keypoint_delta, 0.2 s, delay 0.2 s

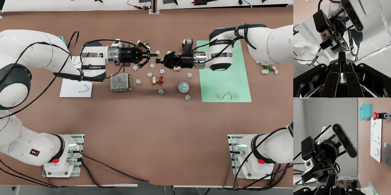R 36 780 464, -100 0 1, 0 100 -4, 2. L 21 742 475, 100 -1 -2, 1 -52 85, 3. Camera 1032, -3 94 33, 100 3 0

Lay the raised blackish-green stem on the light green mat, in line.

R512499500499506499499497499 L456499501501512521498526485
